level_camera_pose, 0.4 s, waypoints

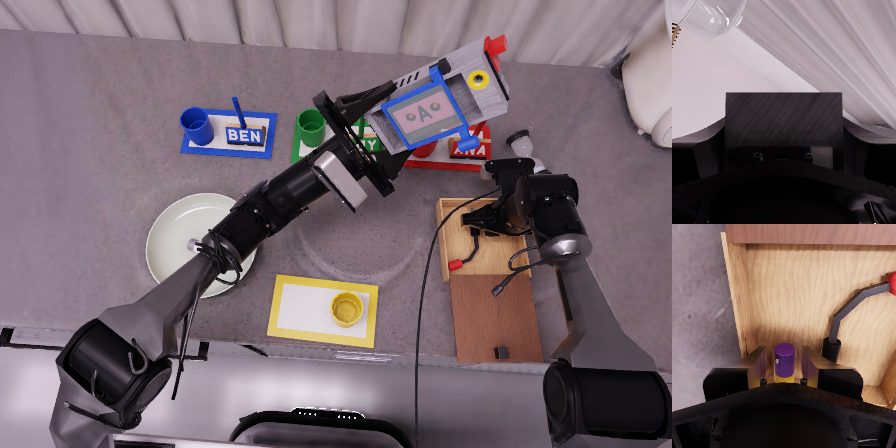R 306 732 275, 12 98 18, -99 13 -1, 33. L 86 458 321, 81 -40 43, -58 -69 44, 70. Camera 762, 1 94 35, 100 -1 0
R576683319512598518401513499033 L522615330581460543442431544070

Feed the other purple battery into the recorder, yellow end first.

R577685319513598518401513498034 L522615330581459542442432545029
